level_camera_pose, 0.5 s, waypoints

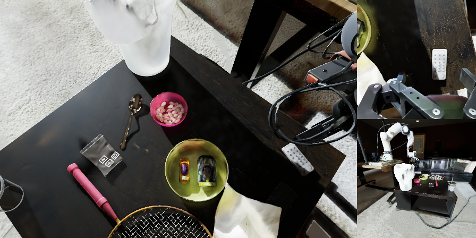R 322 513 217, -14 99 8, 88 9 46, 89. Camera 682, 0 89 45, 100 0 0
R580628304486599508588509546089

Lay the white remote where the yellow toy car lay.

R580628303486599508588509546088
